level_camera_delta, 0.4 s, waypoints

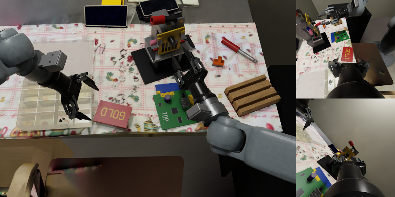R 93 716 543, -36 0 93, 66 -71 26, 43. L -161 788 399, 52 85 -5, -13 3 -99, 101. Camera 876, 0 88 47, 100 0 0

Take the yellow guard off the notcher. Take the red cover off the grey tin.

R500500500500500500499 L527512502499513503500
